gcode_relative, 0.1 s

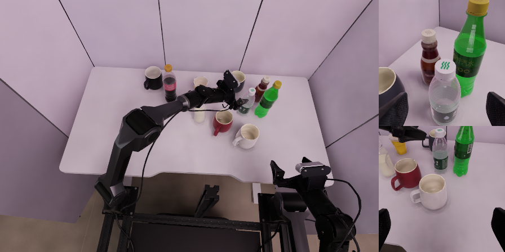R 101 -276 268, 86 15 -49, 16 -99 -2, 100. L 417 -151 195, 43 -78 -45, -87 -49 1, 79. Camera -125 46 925, 46 0 -89, 5 -100 2

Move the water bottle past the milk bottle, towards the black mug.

T2 G91 G1 X0.3 Y4.6 Z0.3 A0.3 B0.2 C0.2 S80.2
